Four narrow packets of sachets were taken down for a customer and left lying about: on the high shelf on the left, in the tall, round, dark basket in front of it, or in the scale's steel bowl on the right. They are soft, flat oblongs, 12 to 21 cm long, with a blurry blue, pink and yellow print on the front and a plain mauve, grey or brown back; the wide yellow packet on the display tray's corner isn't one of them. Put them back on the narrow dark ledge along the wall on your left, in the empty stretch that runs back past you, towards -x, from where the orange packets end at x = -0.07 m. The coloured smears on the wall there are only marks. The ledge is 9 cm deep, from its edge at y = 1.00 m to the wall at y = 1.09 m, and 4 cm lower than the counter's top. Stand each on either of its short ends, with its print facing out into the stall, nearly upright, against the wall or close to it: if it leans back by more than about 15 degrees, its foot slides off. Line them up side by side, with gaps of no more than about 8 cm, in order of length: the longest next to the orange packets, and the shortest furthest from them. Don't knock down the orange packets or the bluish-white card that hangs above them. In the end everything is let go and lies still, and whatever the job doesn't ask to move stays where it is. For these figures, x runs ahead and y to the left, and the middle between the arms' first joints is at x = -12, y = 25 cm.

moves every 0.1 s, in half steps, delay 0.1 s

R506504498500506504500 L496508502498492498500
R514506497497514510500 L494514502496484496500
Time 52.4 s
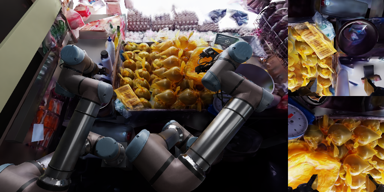C559 R583659386500588547400500501088 L428662387499590545400499500088

R532512494497532522500 L486534505493462490500
R551516489494546532500 L476552507491444485500
R579516484490570544500 L466574508487418479500
R603514481487588551500 L457592512483396475500
R629508477483604555500 L453606512483380473500
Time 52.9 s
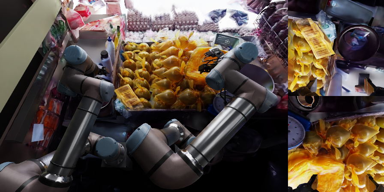C559 R589661385498589545403488519088 L426668388495591540403504478088

R648502474479614557500 L451614513484370471500
R664494471475622555500 L449618511485364473500
R676490469471626553500 L449620511485362475500
R686490470469628548500 L449620509487360479500
R694492470468628546500 L449622509489358481500
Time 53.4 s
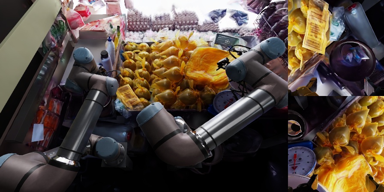C559 R614661381496594535443469576088 L418686390486596524445512417088

R696500472470628544500 L452622507489358485500
R698506472470628544500 L452620507491358487500
R690520472473628547500 L454620506491356489500
R682530472477628551500 L454620504492356492500
R666542471483626557500 L456620504492356496500
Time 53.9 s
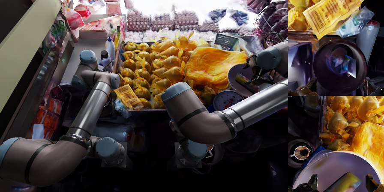C559 R640661378493597524503476597088 L411702392482598507509509401088

R650552468489624561500 L456620504492356498500
R624552468495610560500 L458618504494358500500
R602548469499598556500 L458618502494358502500
R573538476504578546500 L462606504494370504500
R553528481504560536500 L466598502494382504500
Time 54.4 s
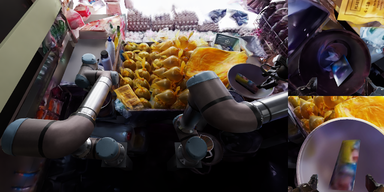C559 R661668373479594527563492577088 L405720392484598490575505434088

R535518488505538524500 L472576503496406504500
R521510491503524514500 L480558503496426504500
R512506495502512508500 L486538503498452502500
R506502498500506504500 L492522504500472502500
L496512504500484500500
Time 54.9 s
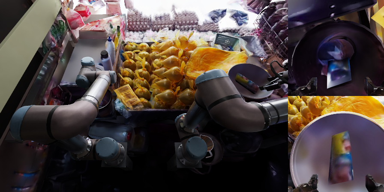C559 R666671371474590534578499562088 L401731392489598481597506474088

L498506502500492500500
hold
hold
hold
hold
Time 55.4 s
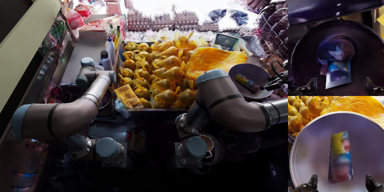C559 R667671371474590534579500561088 L401733392490598481598506479088

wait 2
L496510498500500498500
L492520496498498494500
L487548489497496490500
L483576483495494486500
L485600477497496488500
L489618473496498492500
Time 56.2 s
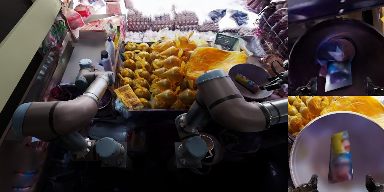C559 R667671371474590534579500561088 L399737392494598480598502481088

L492628470
L494632468
L496626468
L498620470
L497598474
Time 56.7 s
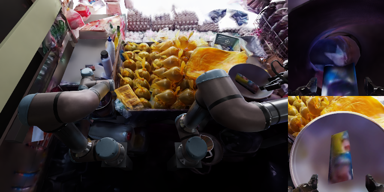C559 R667671371474590534579500562088 L398756388497598479598500482088

L499578478
L499558484
L499544486
L499530490
L498520492
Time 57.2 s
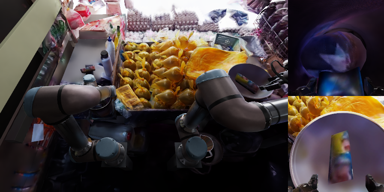C559 R667671371474590534579500562088 L398767385497598479598499482088

L500512494
L500506496
L500504496
hold
hold
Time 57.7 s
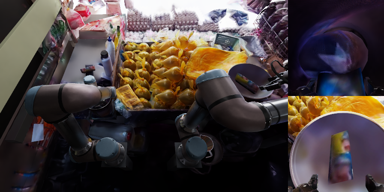C559 R667671371474590534579500562088 L398769385497598479598499482088

hold
hold
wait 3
L500498502500500500460
L500498502500500500460
L500498502500500500460
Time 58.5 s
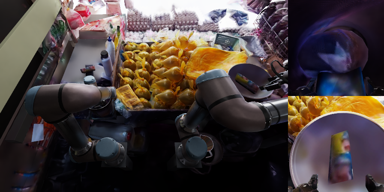C559 R667671371474590534579500562088 L398769385497598479598499482087

hold
L500498502502500498460
L500498502502500498460
L500486502502500498460
L502472502
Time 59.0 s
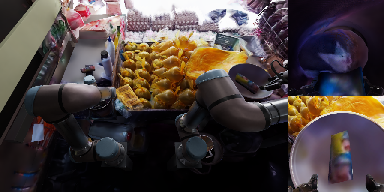C559 R667671371474590534579500562088 L397769385497598479598499482080

L500436502
L500404500
L500370500
L500346498
L498332498
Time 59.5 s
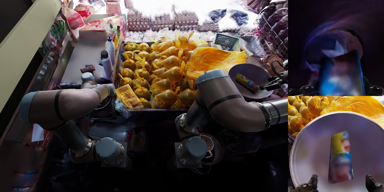C559 R667671371474590534579500562088 L398758385498598479598499482080

L498322498
L498318498
L498316496
L498316494
L498314492500502502490
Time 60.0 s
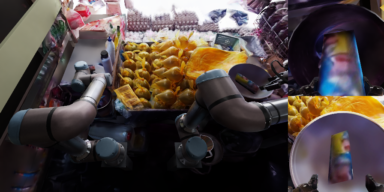C559 R667671371474590534579500562088 L398732385498598479598499482080

L484338469506530502490
L469360444514558503490
L443402409520588503490
L422436380524610505490
L406474347524620507490
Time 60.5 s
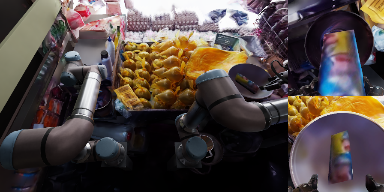C559 R667671371474590534579500562088 L393708378493599487590501457080

L395498326526622509490
L392518310523614513490
L394532300523604515490
L401544294521592521490
L407550291521580523490
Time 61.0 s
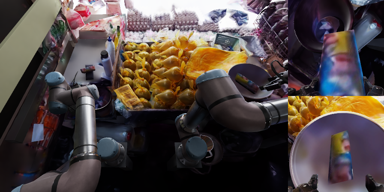C559 R667671371474590534579500562088 L379708354486599505554512417079

L415554287518568531490
L419556283518560535490
L421552282514550543490
L422548280509542549490
L416542279499532556490
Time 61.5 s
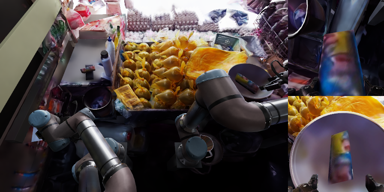C559 R667671371474590534579500562088 L365715322476594522519527406080

L412534279493524562490
L395530286481518563490
L383526292471512565490
L360530312461508562490
L341534331453506560490
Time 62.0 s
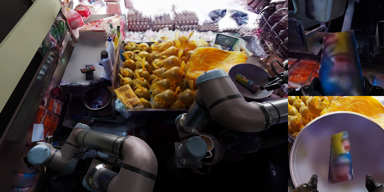C559 R667671371474590534579500562088 L349720291451584523497525403080

L324546375449504555490
L314556414447502551490
L328562459456500542490
L344562496464500534490
L369562523475500523490
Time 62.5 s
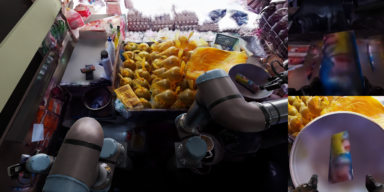C559 R667671371474590534579500562088 L323726274429570505491499400080

L386562538485500515490
L410554539492500508490
L428546536496500504490
L453532526
L471520516
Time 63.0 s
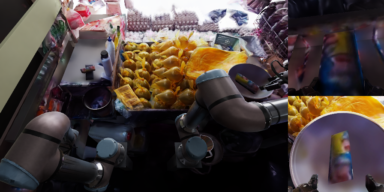C559 R667671371474590534579500562088 L306735278424565500491490401080

L486512507
L492506504
L498502500
L500500500
hold
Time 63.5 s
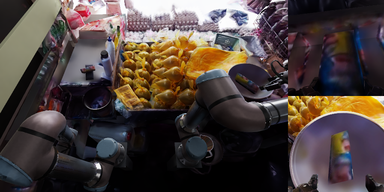C559 R667671371474590534579500562088 L303737280424565500491490401080

hold
hold
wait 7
R498510504 L490508501500502498490
R494520508500500498500 L482514505500504496490
R487544517500500494500 L469524510500506492490
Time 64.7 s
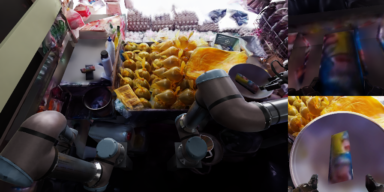C559 R667671371474590534579500562088 L304737280424565500491490401080

R479564525501500490500 L461530514501506488490
R474576531500500492500 L463530512501506490490
R474584533500500494500 L467526510500504492490
R476574529 L474522507
R481562523 L480518503
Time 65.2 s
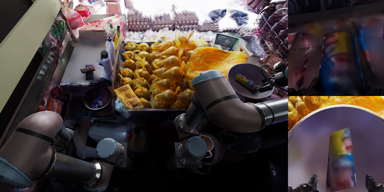C559 R664681375477591534579497561088 L299741281427568502488490401080

R485546517 L486514501
R489536513 L490508501
R491524510 L494504502500500500514
R496514508 L496502502500500500508
R496508506 L498502500500500500508
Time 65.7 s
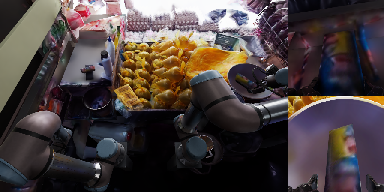C559 R662688377477591534579497561088 L297742282427569502488491401080

R498504504 L498502500500500500508
L500500500500500500505
hold
hold
hold
R500498500500500500460
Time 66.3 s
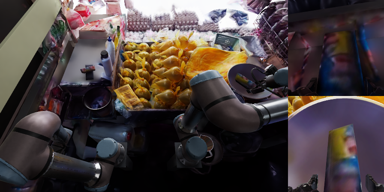C559 R662688378477591534579497561088 L297743282428569502488491401087

R500494500500500500460
R500494498500500500460 L512496499
R500494498 L524494499
R500494498500500500460 L556490495
R502494498500500498460 L583484490
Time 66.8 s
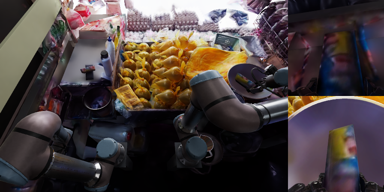C559 R662688378477591534579497562064 L298742281427569502488491401087

R502482498500500498460 L611470476
R504470496500500498460 L630460463
R504438492 L648466460503502488500
R505408488 L660478458505504478500
R468386494496496500490 L667510491515504453500
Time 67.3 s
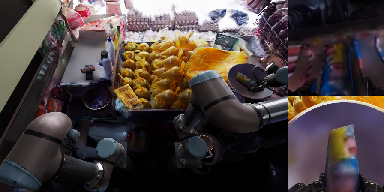C559 R662685378478591534579496562063 L314737278428569503487491401087

R432374504494492502490 L673538521522506431500
R381388520490486501490 L677538565533502416500
R340402536488480501490 L683528600539498408500
R311424546486476499490 L678496628541492412500
R293438551486472497490 L672470647540488416500
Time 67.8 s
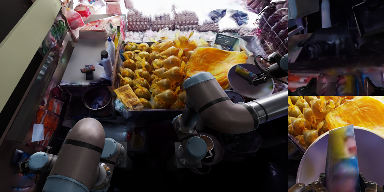C559 R650668379476592529575499566063 L339741283456589514485508401087

R285452555486470495490 L662446661536484426500
R279462554486466495490 L651430666534480432500
R277472554486464493490 L641416672527480439500
R275480552488462491490 L633406673523480445500
R273488550489458489490 L625400673519480451500
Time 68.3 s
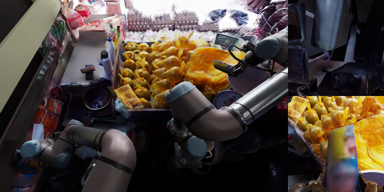C559 R618660388474595519564502577063 L363733307489595530501531405087

R273494548491456487490 L623394673516482455500
R273498548493454486490 L621390669514484459500
R273502546495454484490 L621386667512486461500
R271504544499452484490 L624382663512488461500
R271508542501452484490 L626380661510492462500
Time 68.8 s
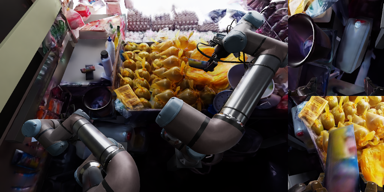C559 R584659396477597509545503589063 L381717333508592539517537409087

R270508540503452482490 L630376655510494462500
R270510538505452482490 L634374649508498462500
R270512536507452482490 L639372642506500462500
R270510536509454482490 L641368636506502462500
R270508534511454485490 L643366630504506460500
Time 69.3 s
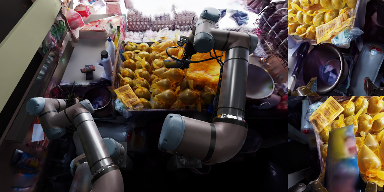C559 R549660402485599505521498598063 L400699356524587544527538411087

R268508532513456485490 L646362626502508460500
R268508530515458485490 L646360622500512460500
R266508528517460487490 L646356618500516460500
R266506526517462487490 L642352618498518458500
R268504526519464487490 L638348617498522458500
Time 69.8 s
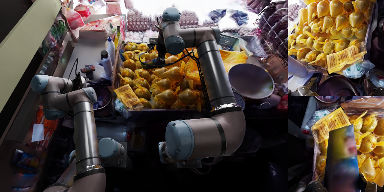C559 R515661407491599509498491600063 L421678376543579544530533411087

R287504523519470489490 L628350625498524456500
R307502522519474491490 L619352632498526454500
R347502518514480493490 L614398624498524462500
R383502516512486495490 L610444612500518470500
R423502510508490496490 L592484585499512480500
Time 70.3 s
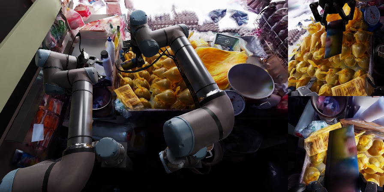C559 R485661410495598517482482597063 L440657394564567537526527407087

R454502508504494498490 L575510560501508488500
R476502505 L550514537500504494500
R488502503 L531516520
R494502502 L517512511
R496502502 L510508505
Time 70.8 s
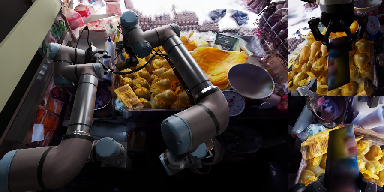C559 R477661411495598519478480596063 L450656403570562535523526406087

L506506502
L502504502
L502504500
hold
hold
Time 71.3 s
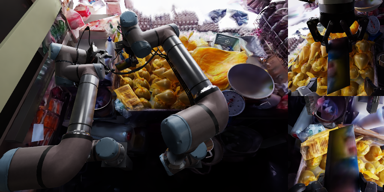C559 R477661411495598519478480596063 L451657404570562534523525406087

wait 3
L506504504498502500500
L512510509496502502500
L527522517490504501500
L539532526488506503500
L545536526488506503500
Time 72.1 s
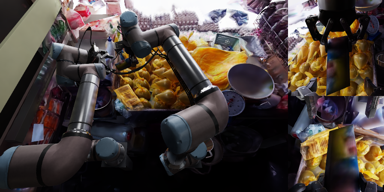C559 R477661411495598519478480596063 L452658404570563532522523405087

L545538526490506503500
L543536522494504502500
L543534520
L537532516
L533530514
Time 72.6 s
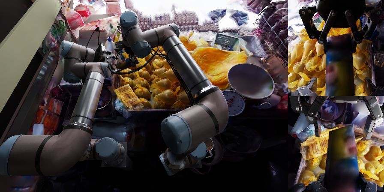C559 R477661411495598519478480596063 L459664408570566527520519404087

L524522509
L516514507
L508508504500500500460
L504504502500500500460
L502502502500500500460
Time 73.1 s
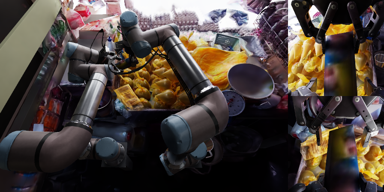C559 R477661411495598519478480596063 L462667409570566527520519404087

L500500500
L500498500500500500460
L498498500500500500460
L498498500500500500460
L498498500500500500460
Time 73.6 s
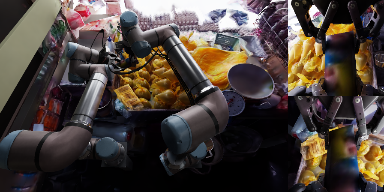C559 R477661411495598519478480596063 L462667410570566527520519404058

hold
hold
R500500500500500500520
R500500500500500500520
R500500500500500500520
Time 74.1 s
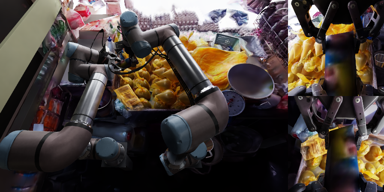C559 R477661411495598519478480596063 L462667410570566527520519404058

R500500500500500500520
R502488498500500500519 L500512502
R502478496 L500528504
R503448490 L473558511514500507490
R503420486 L449588517527502513490
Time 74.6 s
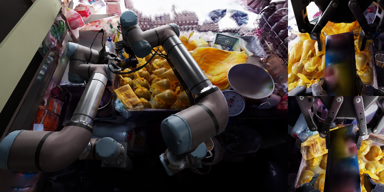C559 R477661411495598519478480596083 L462668410570566528520519404058

R505384478 L395602512549502529490
R507356472 L351608508568502542490
R506350470 L314602488575500552490
R506356470 L289590473579496560490
R505382474 L278578448573492564490
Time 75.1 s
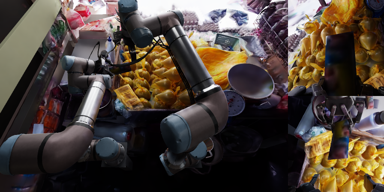C559 R478643408495598519478480596083 L445682412561566544514546412058

R503410478 L275568430567486564490
R503442486 L279560408557482563490
R500466492 L283552390549478563490
R498482496 L293546371539474560490
R498492498 L299540357531472560490
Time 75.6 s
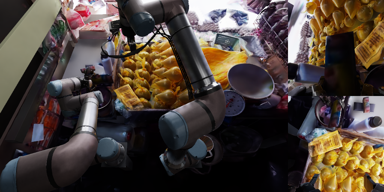C559 R479630405495598519478480596083 L412692401535562570499575434058

L310536342525468555490
L319534330519466553490
L331532317513464551490
L342530307507460548490
L356528298504458544490
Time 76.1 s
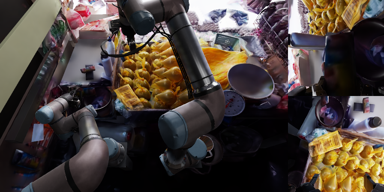C559 R479629405495598519478480596083 L383697378505558582486581443058

L367528291500456542490
L381526281496454538490
L392524276494452536490
L404522271490450532490
L414522265488448529490
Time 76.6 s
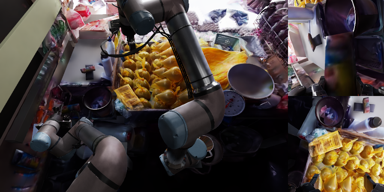C559 R479629405495598519478480596083 L362701346473555579483578440058

L424520262485448527490
L431520260483448525490
L437518256479450525490
L441520257477450523490
L443520255471454522490
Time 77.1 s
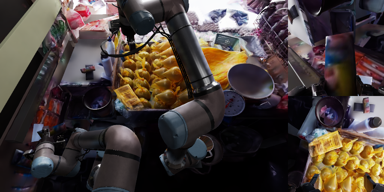C559 R479630405495598519478480596083 L349703311446555564490571430058

L443520255467456522490
L439526256461460524490
L435530258455464524490
L428542262447472523490
L422552266441478521490
